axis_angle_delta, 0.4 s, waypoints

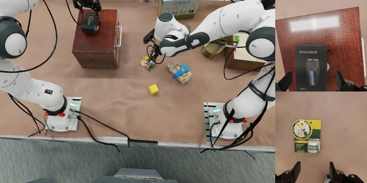R 359 -80 103, -1 0 -100, 77 -64 -1, 62. L 513 344 306, 2 3 -100, -11 -99 -3, 88. Camera -248 27 1080, 34 2 -94, 4 -100 0

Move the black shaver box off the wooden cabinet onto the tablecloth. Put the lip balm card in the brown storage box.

right position: 0.1 1.9 -1.0; rotation: -0.06 -0.90 -0.44 1.1; gripper: 6.2
left position: -0.6 1.1 1.1; rotation: -0.74 0.45 -0.50 2.1; gripper: 8.8
